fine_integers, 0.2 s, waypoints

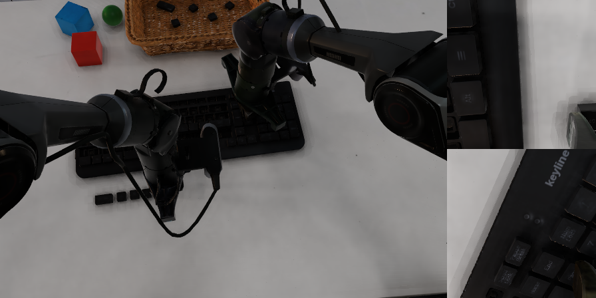R 395 -66 34, 1 0 -100, -89 -45 -1, 3. L 267 93 22, -2 1 -100, -100 -5 2, 13. Camera 7 26 684, 44 -5 -90, -11 -99 0
39462,-6630,3401,-26668,16396,-166,314,26677,9275,2185,22698,-21653,-301,1331

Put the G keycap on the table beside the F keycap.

39435,-6833,402,-26691,16297,-69,347,26478,9296,1785,22666,-21685,-296,0
